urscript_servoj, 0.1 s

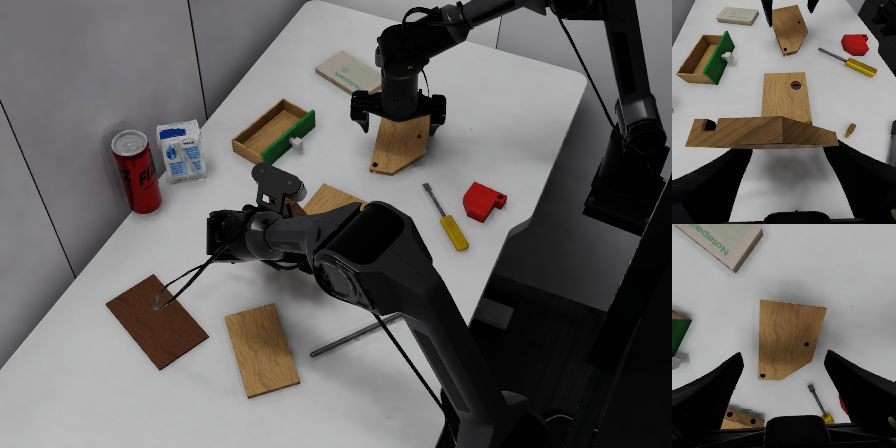R joints 24 114 -76 -21 59 103, 362 -217 65, 7 -27 -96, -93 -36 3, 99. L joints -11 126 -84 -51 58 113, 398 78 66, -4 -67 -74, -100 5 0, 88. Camera -14 731 1023, 30 -57 -77, -89 -46 0
servoj([0.4134, 1.9972, -1.3214, -0.3723, 1.0377, 1.8034]) # right
rq_move(2) # right
servoj([-0.1879, 2.1914, -1.4708, -0.8985, 1.0038, 1.9771]) # left
rq_move(30) # left

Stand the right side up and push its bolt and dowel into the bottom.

servoj([0.3902, 1.9698, -1.3012, -0.3974, 1.0417, 1.8584]) # right
rq_move(0) # right
rq_move(47) # left
